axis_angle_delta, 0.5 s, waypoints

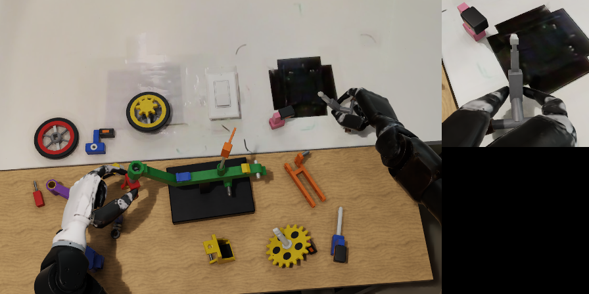R 607 -286 38, 33 61 -72, 87 -48 -1, 13, tips 14 92 167, 13 124 187, 6 91 124, -8 97 116, -31 110 118. L 453 147 152, 34 -84 -43, 93 36 4, 31, tips -12 95 163, -12 149 170, -3 110 116, 11 112 111, 35 114 109. Camera 139 15 1118, 35 -4 -94, -12 -99 0

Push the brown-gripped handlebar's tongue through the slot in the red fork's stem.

right position: -0.2 -0.1 -0.3; rotation: -0.52 -0.31 -0.79 0.4; gripper: 0.0; thumb: 0.0 0.0 0.0; index: 0.0 0.0 0.0
left position: 0.1 -0.3 0.9; rotation: -0.05 -0.50 0.86 4.1; gripper: 0.0; thumb: 0.0 0.0 0.0; index: 0.0 0.0 0.0
